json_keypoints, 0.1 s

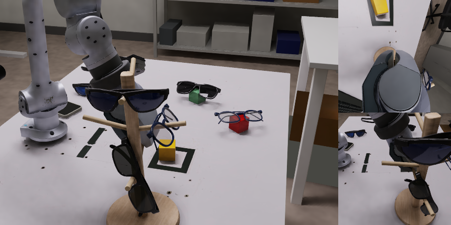R 341 -169 153, 47 0 -88, 88 -1 47, 10. Camera 547 -857 594, -20 86 -48, 97 23 0
{"arm": {"points": [284.7, -169.1, 258.3, 327.9, -168.8, 145.4, 354.7, -169.0, 159.7]}}

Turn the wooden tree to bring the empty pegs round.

{"arm": {"points": [283.6, -169.5, 257.6, 309.9, -169.0, 135.5, 370.6, -169.6, 168.0]}}
